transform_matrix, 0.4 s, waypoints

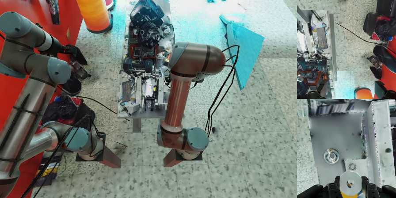R 550 -261 97, 0 0 -100, 17 99 0, 43. L 376 364 616, 46 0 -89, -1 100 -1, 87. Camera -189 -34 1203, 47 -2 -88, -1 -100 2
right matrix: -0.985 0.172 0.000 0.550 0.172 0.985 0.000 -0.261 0.000 0.000 -1.000 0.097; gripper: 0.043
left matrix: -0.886 -0.014 0.463 0.376 -0.017 1.000 -0.002 0.364 -0.463 -0.010 -0.887 0.616; gripper: 0.087

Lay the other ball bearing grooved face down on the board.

right matrix: -0.976 -0.219 0.003 0.576 -0.219 0.976 0.001 -0.119 -0.003 0.000 -1.000 0.095; gripper: 0.002
